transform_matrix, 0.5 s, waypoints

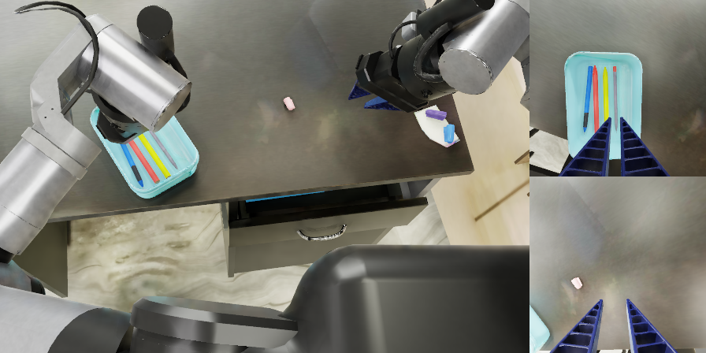R 453 -20 374, 30 30 -90, -27 -88 -39, 31. L 396 320 400, 33 8 -94, 56 -82 12, 13. Camera 4 199 1160, 37 -7 -93, -2 -100 6
right matrix: 0.913 -0.271 0.304 0.453 -0.362 -0.881 0.304 -0.020 0.185 -0.388 -0.903 0.374; gripper: 0.031
left matrix: 0.764 0.556 0.326 0.396 0.564 -0.822 0.080 0.320 0.313 0.123 -0.942 0.400; gripper: 0.013

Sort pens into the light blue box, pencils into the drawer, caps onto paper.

right matrix: 0.861 0.315 0.399 0.451 0.198 -0.930 0.309 0.060 0.469 -0.187 -0.863 0.372
left matrix: 0.764 0.556 0.327 0.395 0.564 -0.822 0.081 0.319 0.314 0.122 -0.942 0.399; gripper: 0.014
